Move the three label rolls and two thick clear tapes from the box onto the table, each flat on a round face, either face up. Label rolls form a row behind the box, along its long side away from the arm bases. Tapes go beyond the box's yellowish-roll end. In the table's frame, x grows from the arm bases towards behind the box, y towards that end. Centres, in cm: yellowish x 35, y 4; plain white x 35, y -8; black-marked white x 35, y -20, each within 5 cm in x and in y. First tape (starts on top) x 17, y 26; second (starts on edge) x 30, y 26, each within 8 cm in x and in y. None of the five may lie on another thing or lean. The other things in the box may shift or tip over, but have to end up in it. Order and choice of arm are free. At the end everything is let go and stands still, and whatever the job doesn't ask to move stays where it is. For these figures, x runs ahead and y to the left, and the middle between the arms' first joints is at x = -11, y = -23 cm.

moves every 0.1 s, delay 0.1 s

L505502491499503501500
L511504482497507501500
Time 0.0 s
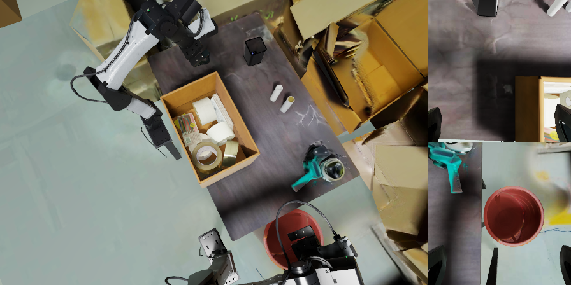C576 R570687219543588520544499410098 L488687378542588522547499412098

L519508466495513503493
L523511455494516504493
L524516440492521506481
L521519431491523508485
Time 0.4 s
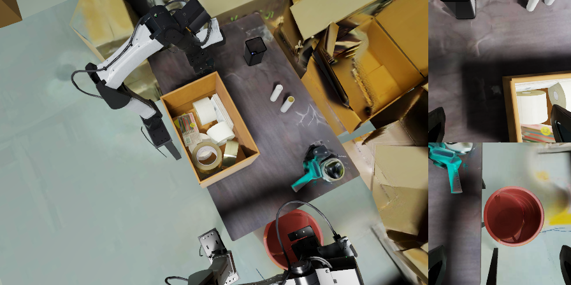C576 R570687219543588520544499410098 L496689365543589511529498404085

L515521425491524511477
L509522423492524512484
L500526422493524514478
L494527423494524515486
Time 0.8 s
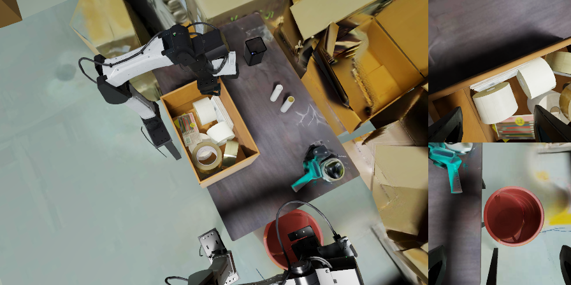C576 R570687219543588520544499410098 L503695340537593494500494400055

L488529427496523516491
L484531431497522516500
L481533440498518516500
L481532447499516514500
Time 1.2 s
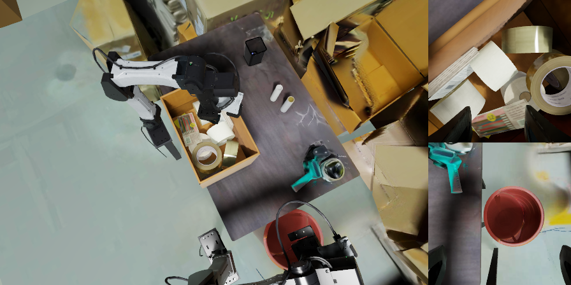C576 R570687219543588520544499410098 L500704317520597485473490404047

L486530460500512511500
L491529467500509509500
L495526479500505506500
L496523487499502505500
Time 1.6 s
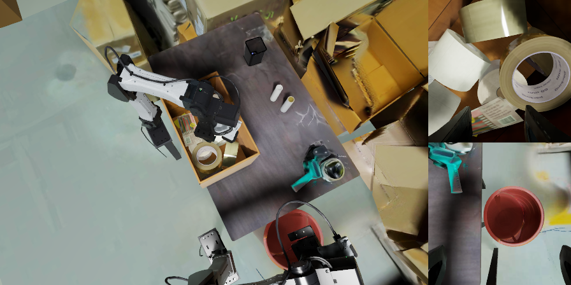C576 R570687219543588520544499410098 L496713306508599485463489408047

L497514492499501503500
L498506494
L498502494
L497502495
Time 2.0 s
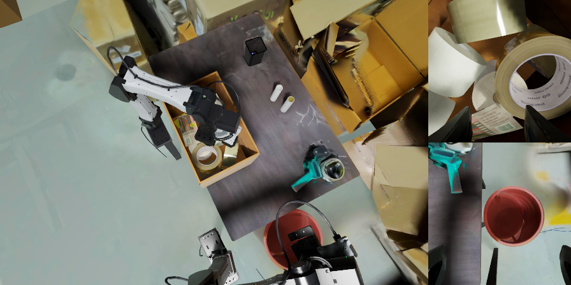C576 R570687219543588520544499410098 L496716306507599485463489408047

L497502495
L496502495
L496502495
L496502495
L496502495
L496502495
L496502496
L497502498
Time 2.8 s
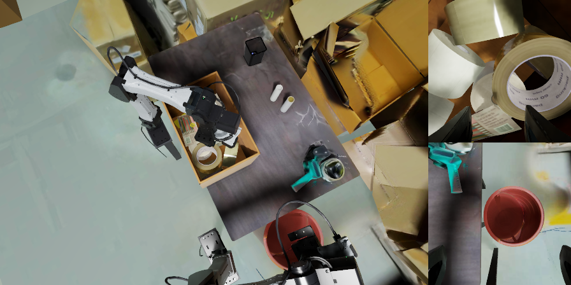C576 R570687219543588520544499410098 L496716305507599484462488408047

L498502499
L498502500
L498502500
L498501500
L498501500
L498501500
L498501500
hold
L498501500
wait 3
L503509498500499499500
L508516495499499498500
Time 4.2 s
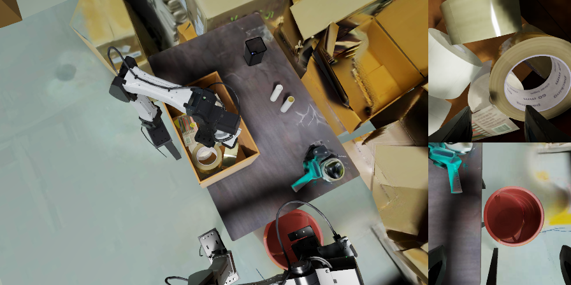C576 R570687219543588520544499410098 L495717305505599484463487408047

L510524493499499497500
L512527492498500496500
L511526492499500496500
L510523493499500496500
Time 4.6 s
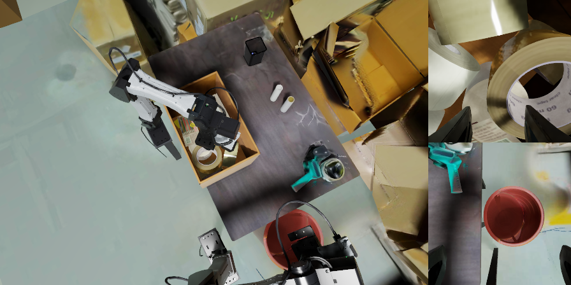C576 R570687219543588520544499410098 L495727304503599485463487408047

L508516494499500497500
L506513497
L506507498
L505503498
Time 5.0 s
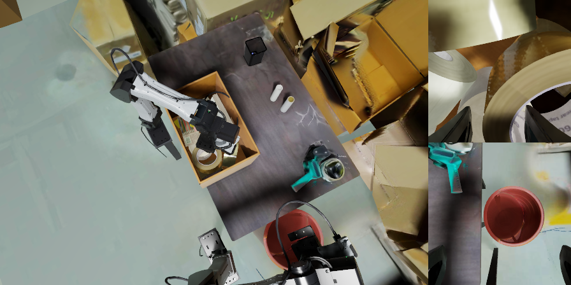C576 R570687219543588520544499410098 L495733303503599485463487408047

L506498498
L505497498
L505498499
L504498499
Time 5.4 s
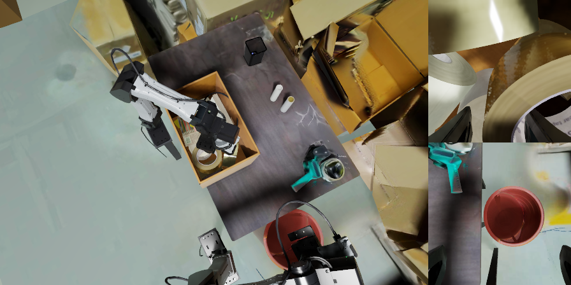C576 R570687219543588520544499410098 L495733303504599484463487408047

L504498499
L504498499
L504498499
L504498499
L504498499
L504497499
L503497499
L502498499
L502498500
L502498500
L502498500
L502498500
L502498500
L502498500
L502498500
L501498500
L501498500
L501498500500500500460
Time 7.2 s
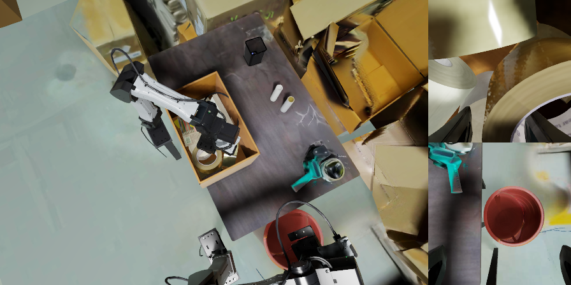C576 R570687219543588520544499410098 L496733302505599484463487408047

L501498500500500500460
L501498501501500500474
L501498502501500500476
L501498502501500500476
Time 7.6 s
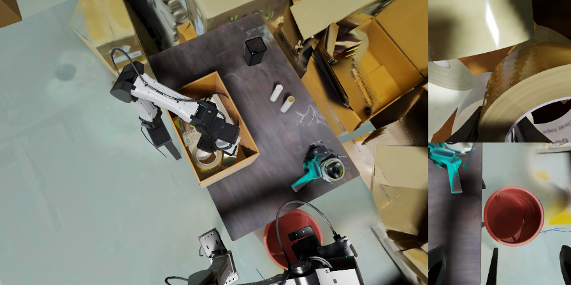C576 R570687219543588520544499410098 L496733302505598483463486408025

L501498502502500500476
L501487503
L500476504501500501490
L503458503500501500490
L504444503499501499490
L504441505499499497490
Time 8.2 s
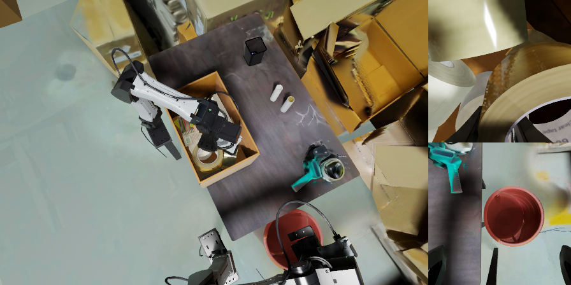C576 R570687219543588520544499410098 L499724301507598482462486408025

L502445508499498496490
L499453512499496495490
L501456514499495493490
L498478515501496497490
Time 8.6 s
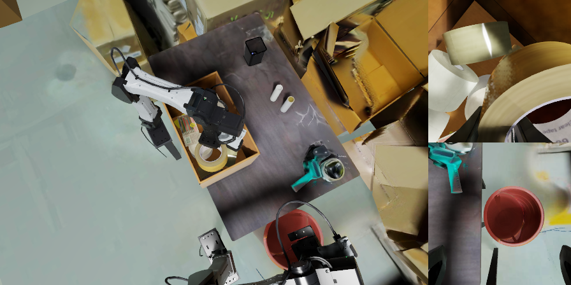C576 R570687219543588520544499410098 L501710301513597480463486408025

L496495514503497502490
L494500512503497503490
L495499511503498502490
L496499510502498501490
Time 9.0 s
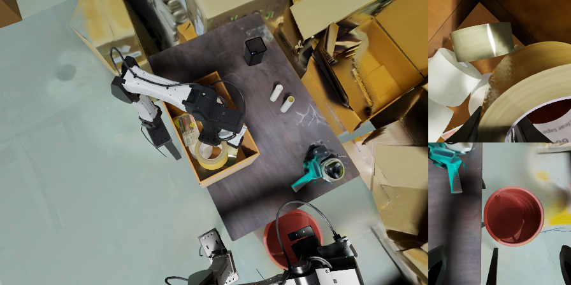C576 R570687219543588520544499410098 L501709302513597481464487408025

L497499509502498501490
L497498509502498501490
L498497509
L498497508
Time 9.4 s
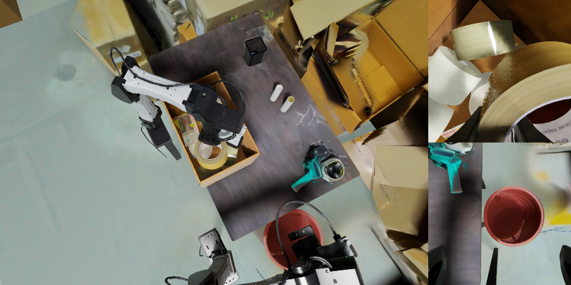C576 R570687219543588520544499410098 L500710302512598482464487408025

L498497508
L498497508
L498497508
L498497508
L498497508
L499497505
L499496503
L499496501
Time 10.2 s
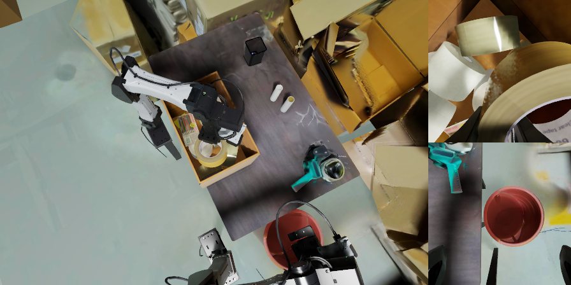C576 R570687219543588520544499410098 L500710304511598483465488407025

L500496501
L500496501
L500496501
L500496501
L500496501
L500496501
L500496500
L500496500
L502480507497496493490
L504465515494493487490
L505451530493487482490
L505442540493483479490
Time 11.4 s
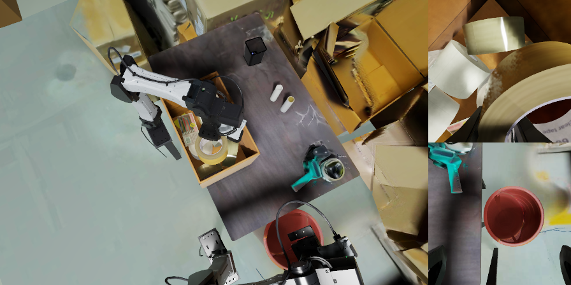C576 R570687219543588520544499410098 L501706309518597483472488405025

L501442550494478479490
L498447557496475480490
L493454561498473482490
L491457562499472483490
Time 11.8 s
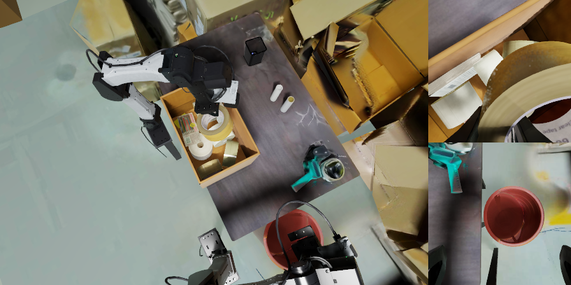C576 R570687219543588520544499410098 L500690329540591488497488401025

L486460562501471484490
L484462561502470484490
L479467559504469486490
L476469558505469487490
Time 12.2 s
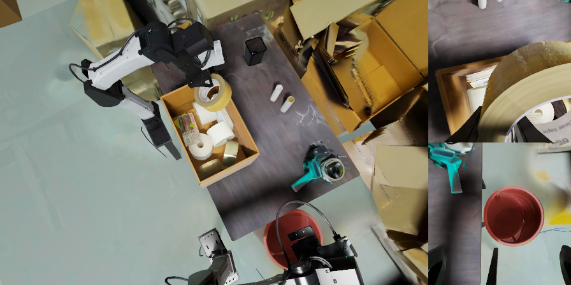C576 R570687219543588520544499410098 L494682351550586505530488405025

L472474557506468490490
L469477558506468491490
L466489556505468496490
L465498556504469499490
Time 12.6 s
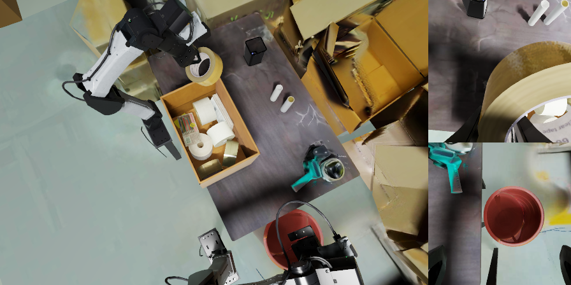C576 R570687219543588520544499410098 L482679370546585526563489423025

L464513556500470504490
L464528559496471508490
L464541559493474510490
L466547559492476511490
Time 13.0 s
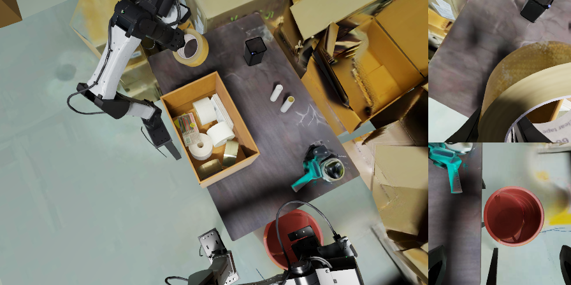C576 R570687219543588520544499410098 L467686386528590534586492450025

L472551558493481509490
L478551559496485507490
L486558557496491505490
L492563554496494504490
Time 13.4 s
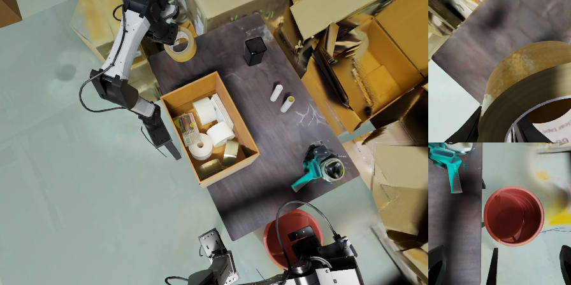C576 R570687219543588520544499410098 L456704399510597522596496471025

L499568547497498504490
L503571541497500503490
L507568532497502503490
L509565526498503502490
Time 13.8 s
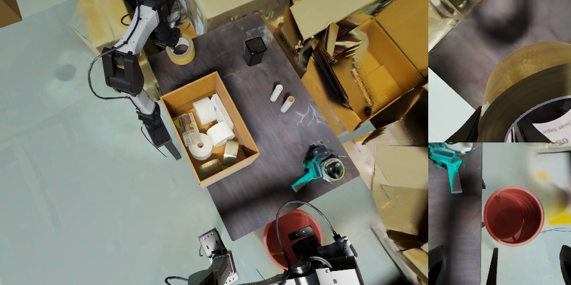C576 R570687219543588520544499410098 L455727407504599509597498475025

L509558520499504502490
L509554515500504501490
L508546512502504501490
L506541509502503500490
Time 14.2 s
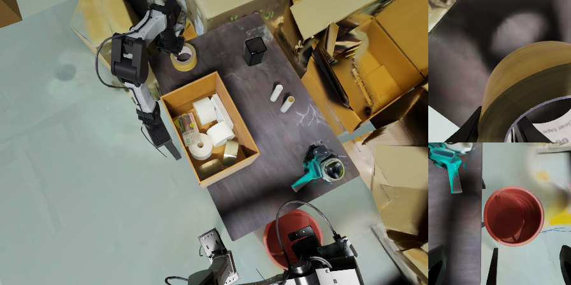C576 R570687219543588520544499410098 L455745410503600504597499475025

L504532506502503500490
L504527504502503500490
L502521501501503501490
L500517498499503502490
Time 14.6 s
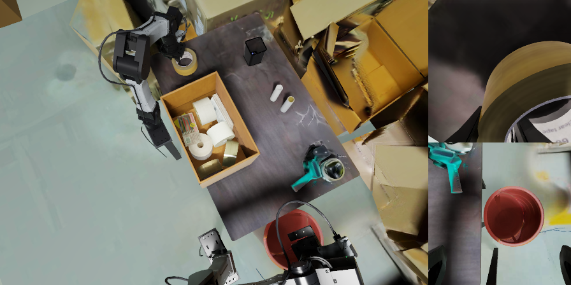C576 R570687219543588520544499410098 L455752410502600504597499475025

L500513498499503502490
L500511499499503502490
L501510499499503502490
L501510499499503502490
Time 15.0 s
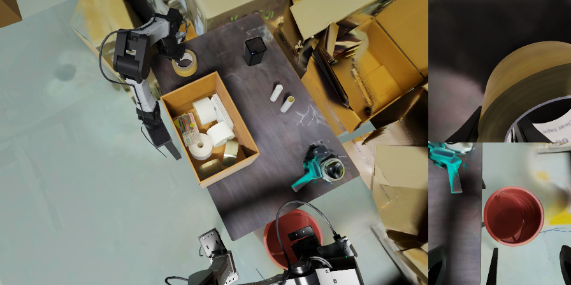C576 R570687219543588520544499410098 L455753410502600503597499475025

L501509499500503502490
L501509499500503501490
L502508499500503501490
L502508499500503501490
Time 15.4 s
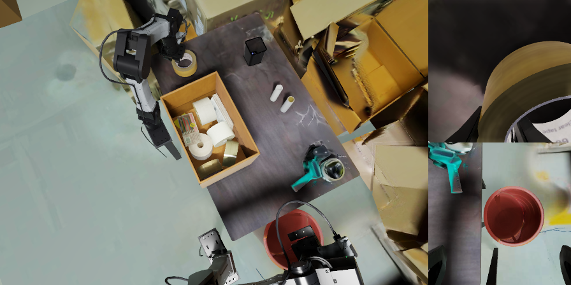C576 R570687219543588520544499410098 L455753410501600503597500475025

L502508499
L502508499
L502508499500503501490
L502508499
L502507499
L502505500
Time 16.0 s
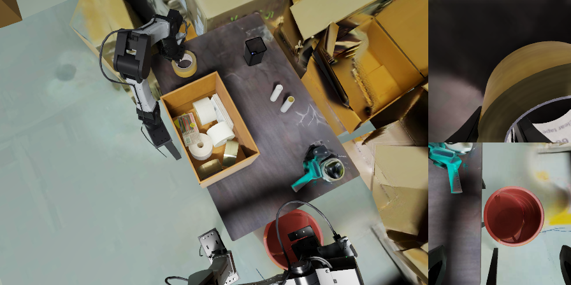C576 R570687219543588520544499410098 L455754409501600503597500474025

L502503500
L502503500
L502503500
L502503500
L502503500
L502503500
L501503500
L502503500
L501503500
L501503500
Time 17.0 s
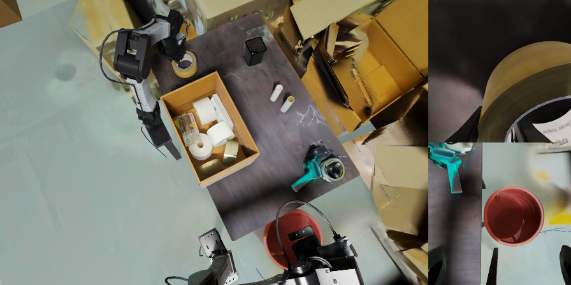C576 R570687219543588520544499410098 L455754409500600504596501473025

L501504500499500500522
L501504499499500500522
L501493499499500500520
L500480497
L500463497
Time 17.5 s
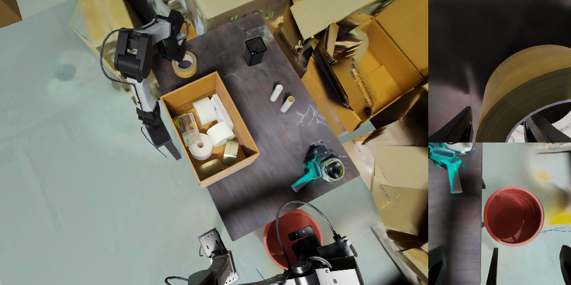C576 R570687219543588520544499410098 L455755410501600504596501472046

L500448496
L504438495505505497500
L508433492511511495500
L515427487516520494500
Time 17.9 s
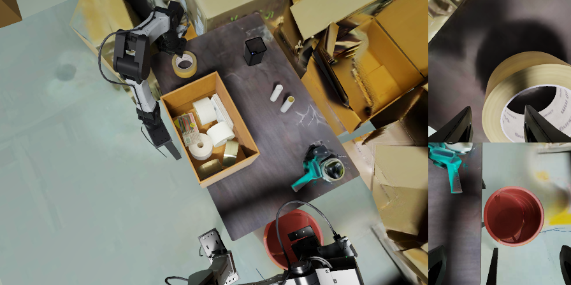C576 R570687219543588520544499410098 L457742413503599510595501469046

L521422486520526493500
L526424483521530493506
L529428479521531493506
L531435474519532494507
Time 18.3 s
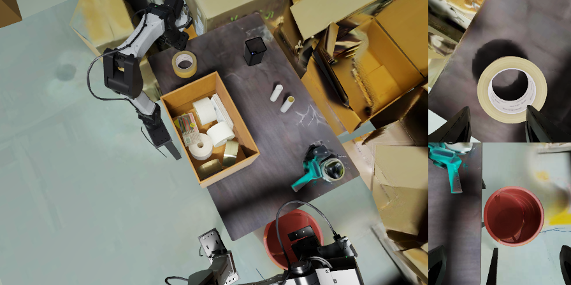C576 R570687219543588520544499410098 L465721410514594531583506444052

L532440471518533494500
L533445467517534495505
L533448465516534495500
L533452461516535496506
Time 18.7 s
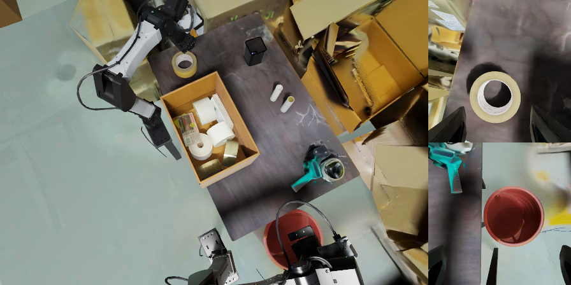C576 R570687219543588520544499410098 L476707402530587539559515421058

L532455460515535496500
L531459456514535497505
L530461455514536497500
L528465453513536497506
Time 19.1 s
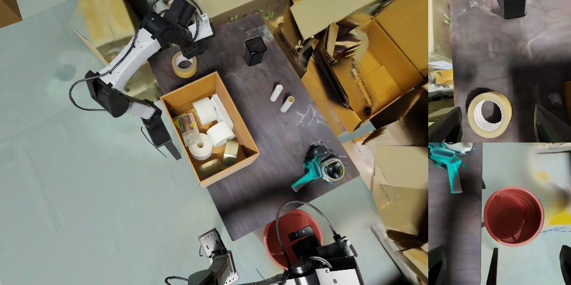C576 R570687219543588520544499410098 L488698390545582536526527407064

L525467452513536497500
L523470450513536497506
L521472448512536498500
L518476447512536498505
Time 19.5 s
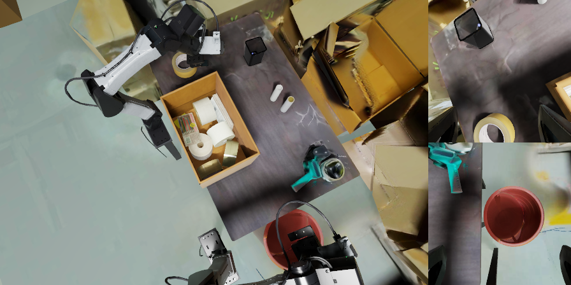C576 R570687219543588520544499410098 L498694376555579526489537408072

L516478447511536498500
L513482447511536499505
L511483446510536499500
L509486445510536499500
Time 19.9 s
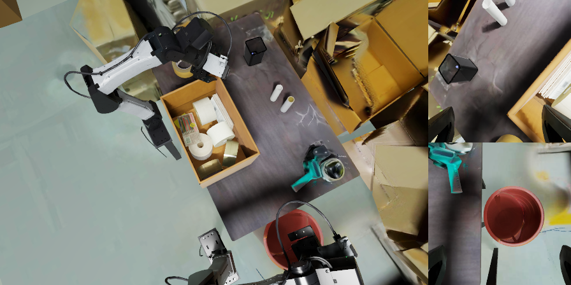C576 R570687219543588520544499410098 L505692360561579512455546424078

L507490446509536499500
L505495446509536500500
L504498446509536501500
L503502445509536502500
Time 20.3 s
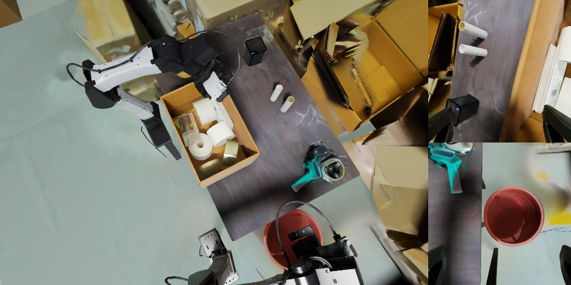C576 R570687219543588520544499410098 L509692342561579497430552452078

L501505446509536503500
L499508446509535503500
L497511447509534504500
L495518447509533505500
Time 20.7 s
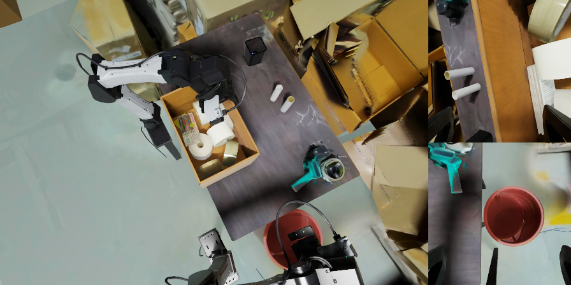C576 R570687219543588520544499410098 L510697324553583483415552488078

L495525449510532506500
L496534455510527507500
L497542462510522508500
L501542473509514506500
